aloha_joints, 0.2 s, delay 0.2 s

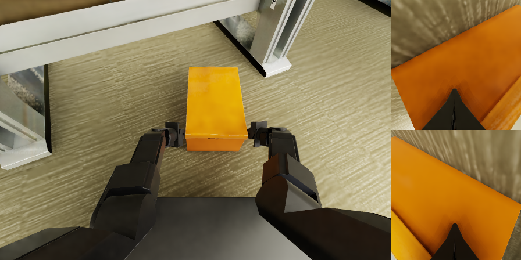R joints -24 -5 -36 -45 -52 -22 54, 601 -195 104, 54 52 -66, -78 0 -63, 0. L joints 20 5 5 45 83 26 -32, 601 71 99, 53 -54 -65, 77 1 63, 0. Torso joints 318. Base. Camera 220 25 777, 50 0 -87, 0 -100 0
[0.355, 0.095, 0.085, 0.791, 1.454, 0.458, -0.562, 0.00, -0.423, -0.083, -0.624, -0.788, -0.900, -0.377, 0.934, 0.00, 0.318, 0.000, 0.000, 0.000]

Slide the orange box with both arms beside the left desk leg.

[0.355, 0.095, 0.085, 0.790, 1.454, 0.454, -0.559, 0.00, -0.423, -0.083, -0.623, -0.788, -0.900, -0.377, 0.936, 0.00, 0.318, -0.001, 0.019, 0.035]
